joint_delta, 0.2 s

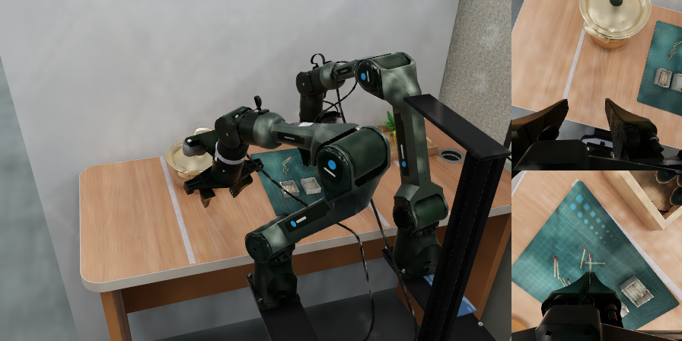R joints 14 115 -80 -1 60 60, 372 -58 30, 3 1 -100, -72 -69 -2, 1. L joints 26 51 -29 -6 52 13, 168 219 112, 37 10 -92, 27 -96 0, 60. Camera -690 379 734, 81 -23 -54, -27 -96 0

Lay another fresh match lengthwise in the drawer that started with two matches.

R498446557496476415499 L500500500500500500501
